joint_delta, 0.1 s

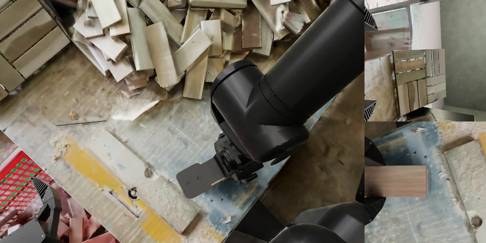R joints 30 -156 -42 -144 -129 43 -10, 222 -132 74, 1 0 -100, 97 -24 1, 47. L joints 2 8 9 -158 16 76 -4, 473 221 175, 95 -17 -25, -17 -99 0, 94. Camera 221 12 825, 18 -17 -97, -69 -73 0

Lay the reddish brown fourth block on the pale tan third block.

R506497505499502493493455
